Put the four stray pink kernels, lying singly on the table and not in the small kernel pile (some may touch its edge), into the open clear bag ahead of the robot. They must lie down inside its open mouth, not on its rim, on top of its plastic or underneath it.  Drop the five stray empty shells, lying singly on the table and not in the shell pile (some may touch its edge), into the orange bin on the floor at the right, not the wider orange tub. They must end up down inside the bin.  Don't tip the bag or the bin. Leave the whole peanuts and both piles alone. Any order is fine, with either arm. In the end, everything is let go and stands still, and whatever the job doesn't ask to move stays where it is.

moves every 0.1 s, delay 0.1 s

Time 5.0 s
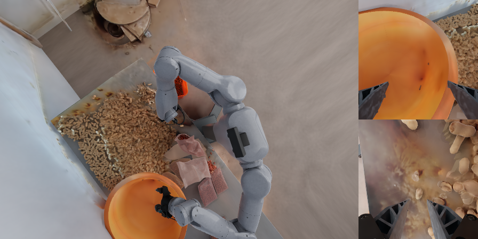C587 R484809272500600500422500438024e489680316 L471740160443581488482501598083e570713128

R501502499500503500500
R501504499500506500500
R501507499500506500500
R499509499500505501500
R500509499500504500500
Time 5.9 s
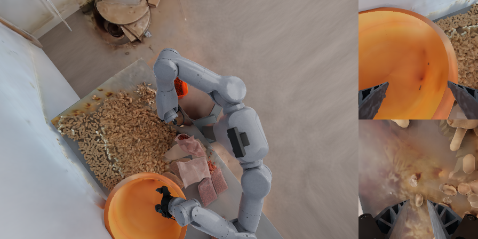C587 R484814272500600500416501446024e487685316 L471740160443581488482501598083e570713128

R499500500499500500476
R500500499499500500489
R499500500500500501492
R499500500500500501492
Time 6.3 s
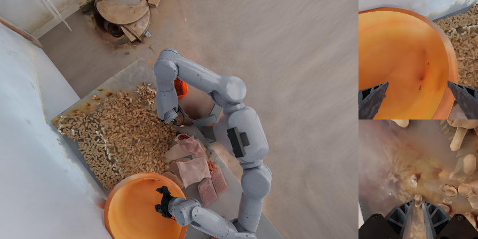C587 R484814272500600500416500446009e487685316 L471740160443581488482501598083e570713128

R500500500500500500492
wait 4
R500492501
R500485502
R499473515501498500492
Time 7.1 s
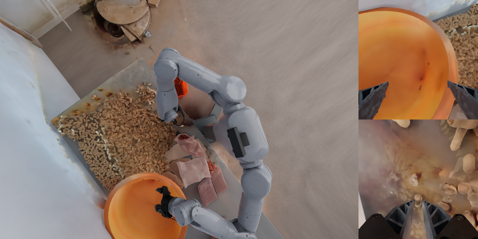C587 R484811272500600500416500446009e490682318 L471740160443581488482501598083e570713128

R499464529502497500492
R497467545502496500492
R496474555502495500492
R497483563503495499492
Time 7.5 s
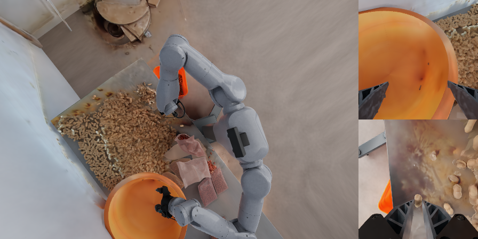C587 R485801287502600504420504440009e497673326 L471740160443581488482501598083e570713128

R497489563502495499492
R497495564503495499492
R497498565504495500492e514484503
R497503566503495500492e506489498
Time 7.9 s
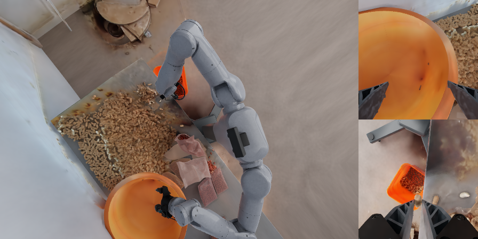C587 R485798312504600508427508432009e507665334 L471740160443581488482501598083e570713128

R498506568504495499492
R498511568505495498492
R499516565504494498492
R502521560504495498492e490519503
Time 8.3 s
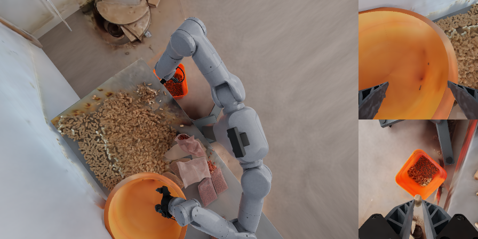C587 R484801339505599513434513426009e508665334 L471740160443581488482501598083e570713128

R504522555503496497492e489522503
R504517539503497497492
R503512526
R501506510
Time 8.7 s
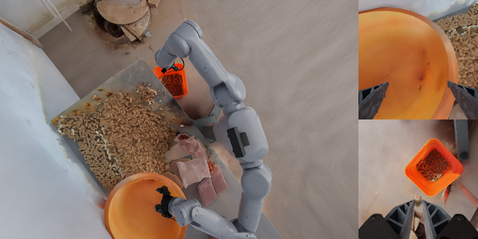C587 R485808358507598517439518423009e505672336 L471740160443581488482501598083e570713128

R501502504
hold
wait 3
R500500500500499500515
R500499500500499500515
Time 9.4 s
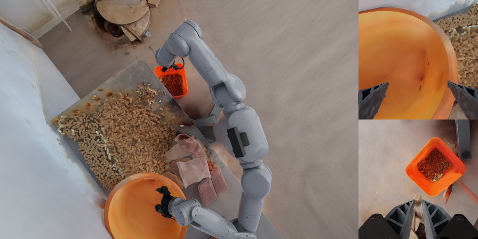C587 R485809359507598517439518423010e505673337 L471740160443581488482501598083e570713128

R500499500500500500511
hold
R498499499
hold
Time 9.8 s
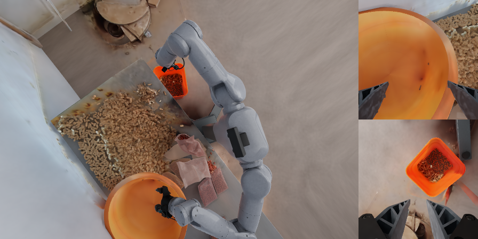C587 R485809359507598517439518423022e505673337 L471740160443581488482501598083e570713128

hold
hold
hold
hold
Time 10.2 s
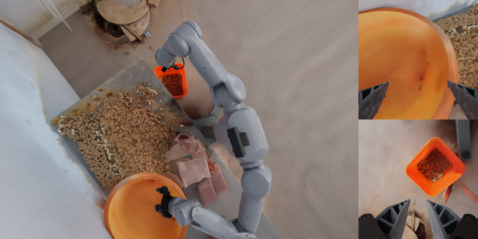C587 R485809359507598517439518423022e505673336 L471740160443581488482501598083e570713128

hold
R495497496499499500500
R489494492
R473487483499496502500
R461483475498494503500
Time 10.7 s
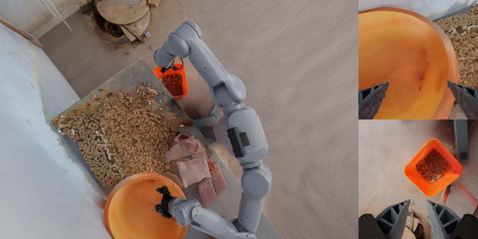C587 R482807356507598516440517422022e504672335 L471740160443581488482501598083e570713128

R450481468497492503500
R447483466497492503500e484495477
R446487465497492503500e480500474
R447491465498491503500
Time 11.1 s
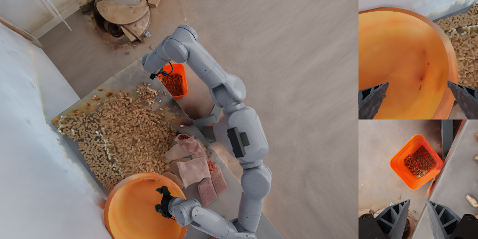C587 R463800342502599511447511416022e500670329 L471740160443581488482501598083e570713128

R446496465498491503500
R447499464497491503500
R447504464498491503500
R447507464498491503500
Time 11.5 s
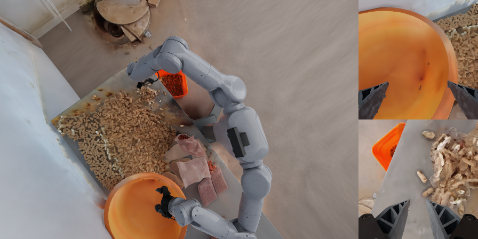C587 R441798327496600507458504409022e492674319 L471740160443581488482501598083e570713128

R453514467498492502500
R458519472498493502500
R474521483499496501500
R488520493
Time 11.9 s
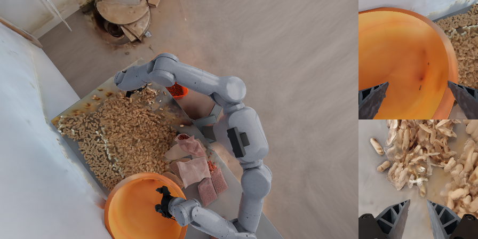C587 R422802314492600502468500405022e485686310 L471740160443581488482501598083e570713128

R497513499
R500506500
hold
hold
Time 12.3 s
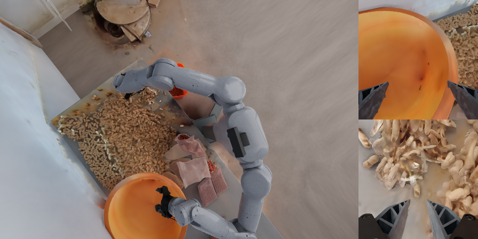C587 R420806313492600502468500405022e484692307 L471740160443581488482501598083e570713128

hold
R500506501
R500510502
R499514502
R499515502
R500514501
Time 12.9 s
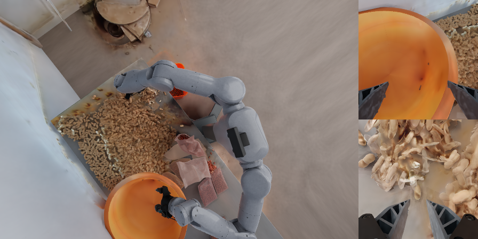C587 R419810314492600502468500405022e483695306 L471740160443581488482501598083e570713128

R501511501
R500507500
R500504500
R500502500500500501477
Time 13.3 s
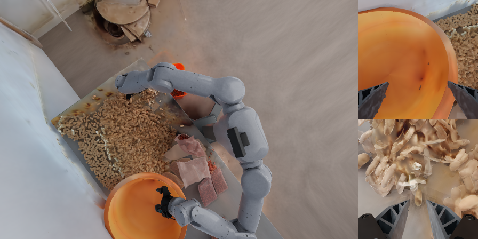C587 R420813314492600503468500405022e483699306 L471740160443581488482501598083e570713128

R500501500500500501477
R500500500500500500490
R500500501500500500492
R500500501500500500492
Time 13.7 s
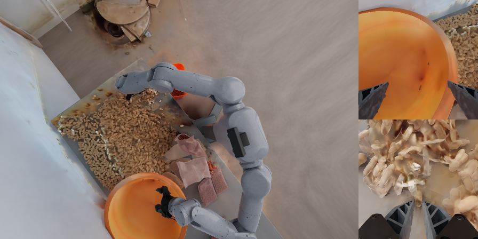C587 R419814314491600502468500405009e483698306 L471740160443581488482501598083e570713128

R500500500500500500492
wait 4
R501494501
R503487501501501500492
R511474506501505499492
R520465511500508498491
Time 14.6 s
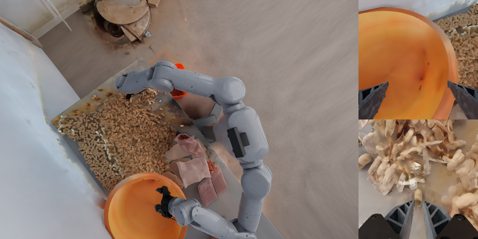C587 R421811314492600504467501406009e484694307 L471740160443581488482501598083e570713128

R528465518500513499491
R536471524501518499491
R543481528501520499491
R543487529501520499491
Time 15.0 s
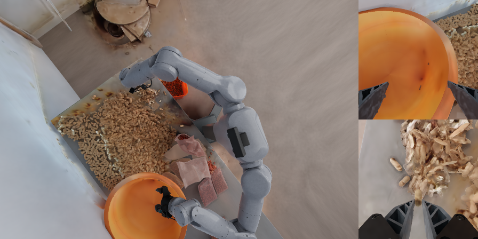C587 R434800323495600508448504415009e489679316 L471740160443581488482501598083e570713128

R545494529501520498491
R544498529501520499491
R545504529502520499491
R545507529502521499491
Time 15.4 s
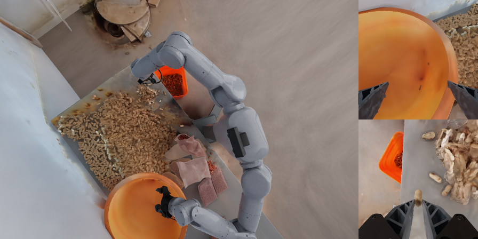C587 R454798338500599512423508436009e498671327 L471740160443581488482501598083e570713128

R545513528503520499491
R544517528503519499491
R540519524502517499491
R535520522502516500491
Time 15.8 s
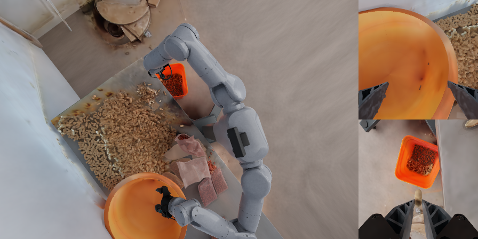C587 R470804348505599516410511457009e503671333 L471740160443581488482501598083e570713128

R524516514501511500491
R516511508501506499491e500506502
R507504503501503500515e498501498
R503500502500501500515
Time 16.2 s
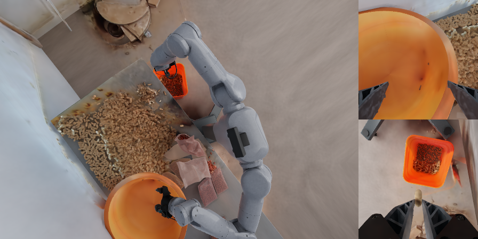C587 R479809354507598517405512471011e504674337 L471740160443581488482501598083e570713128

R500499499500500500511
R498499499
R498499499
hold
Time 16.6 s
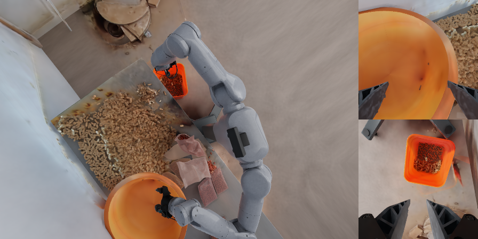C587 R479809354507598517405512471022e504674336 L471740160443581488482501598083e570713128

hold
hold
hold
hold
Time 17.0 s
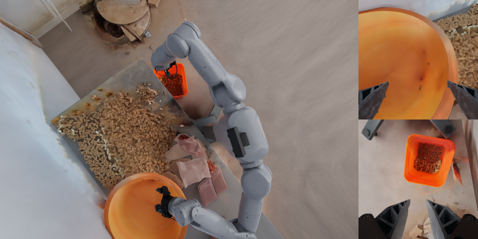C587 R479809354507598517405512471022e504674336 L471740160443581488482501598083e570713128

hold
R499496494499502501500
R497493488499505501500
R493486474499512503500
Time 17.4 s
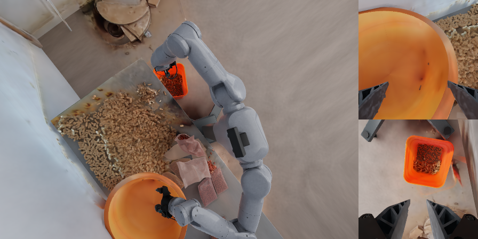C587 R479808352507598516404512473022e505673336 L471740160443581488482501598083e570713128

R489480461498518505500
R486479450496521505500
R485482446496522506500
R485488443496523506500e500497498
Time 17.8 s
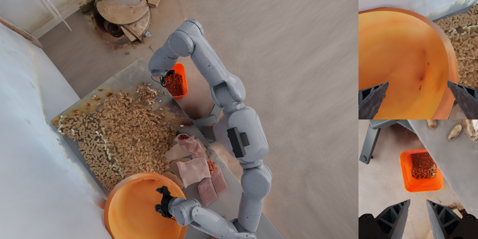C587 R474800334505599511400504506022e506669336 L471740160443581488482501598083e570713128

R486493442495524505500e497504500
R487498444496524503500
R489504443496524503500
R491512448495522502500
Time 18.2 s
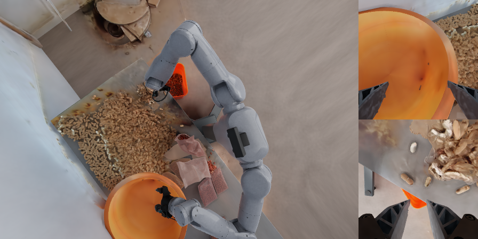C587 R467798310500600505409498542022e505672336 L471740160443581488482501598083e570713128

R494519454495519501500
R497522474498512500500
R502521489500505499500
R501513499
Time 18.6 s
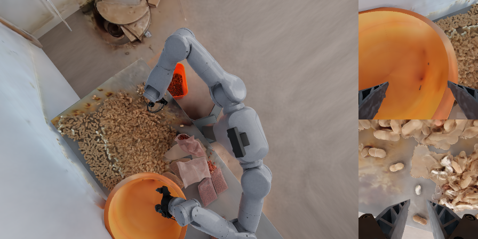C587 R466804297500600500418500558022e501680335 L471740160443581488482501598083e570713128

R500505501
R499502502
hold
hold
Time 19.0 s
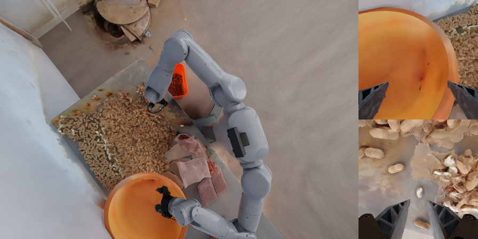C587 R466806297500600500419500558022e499682334 L471740160443581488482501598083e570713128

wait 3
R500504500
R499509500
R500513501500499500500
R500515501
R501513501
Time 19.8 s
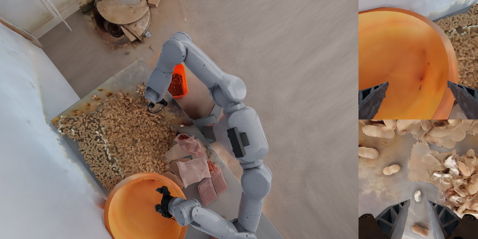C587 R465810297499600500418500558022e498683332 L471740160443581488482501598083e570713128

R501510500
R501506500
R501504500
R500502500500500500477
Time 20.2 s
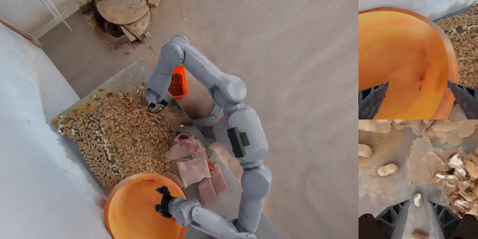C587 R465814297500600500418500558022e496685331 L471740160443581488482501598083e570713128

R500501500500500500477
R500500500500500500490
R500500500500500500491
R500500499500500500491
R500500500500500500491
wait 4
R500493501
R500485501
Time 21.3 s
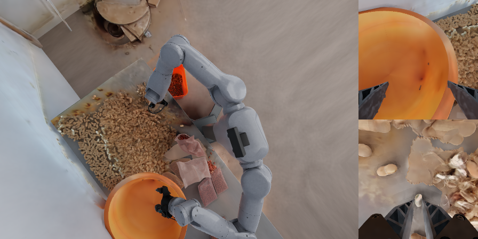C587 R465814297500600500418500557009e496685331 L471740160443581488482501598083e570713128

R503472512
R505462523501501500491
R507465539502503499491
R508472549502503500491
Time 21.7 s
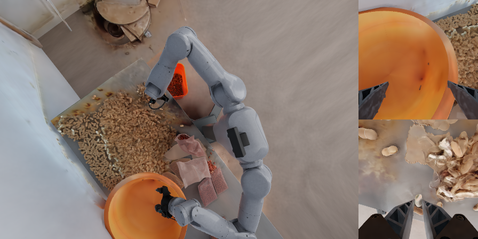C587 R468802308502600503418500557009e505678339 L471740160443581488482501598083e570713128

R511483558503504500491
R512490558503504500491e520478505
R511497560504503499491e509479497
R511501566506503499491
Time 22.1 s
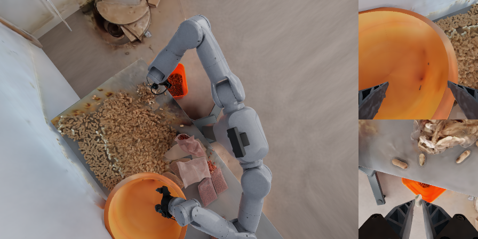C587 R474798328504600507420499560009e515673345 L471740160443581488482501598083e570713128

R512509564505503499491
R513515562505503499491
R513521556505503499491
R515524550504503498491e495519505
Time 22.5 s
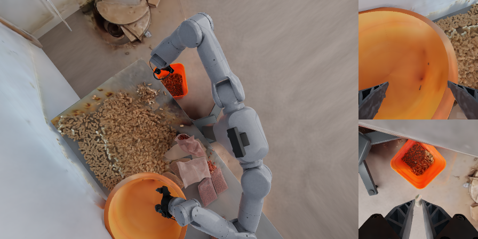C587 R478802354505599514422495563009e516672345 L471740160443581488482501598083e570713128

R512519533502502498491e495516503
R509514522
R503506508500500499516
R502501502500501499516
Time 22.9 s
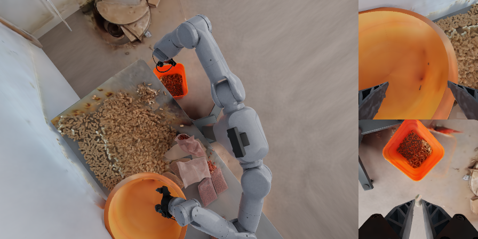C587 R481809366507598517423494564011e515677347 L471740160443581488482501598083e570713128

R500499499500500500512
hold
hold
hold
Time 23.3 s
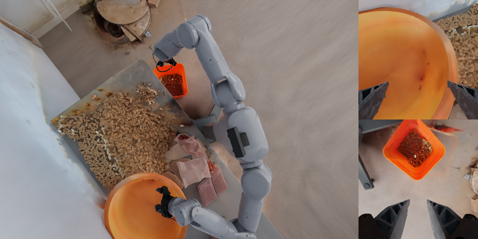C587 R482809367507598517423495564024e515678347 L471740160443581488482501598083e570713128

hold
hold
hold
hold
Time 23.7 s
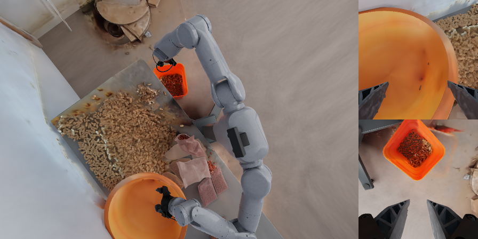C587 R482809366507598517423495564024e515678347 L471740160443581488482501598083e570713128

hold
R498496494499501501500
R496492488498501502500
R489483472495501503500
R485477459493502505500
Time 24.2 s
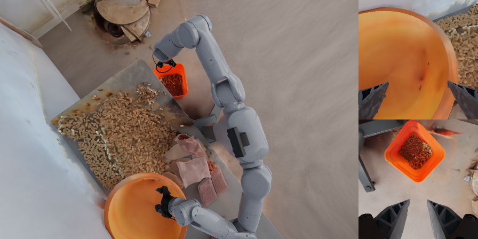C587 R481807362506599514425495565024e515675346 L471740160443581488482501598083e570713128

R480478448492502507500
R479482443491502507500
R479490438489502507500e501495498
R479497437489502508500e498504501
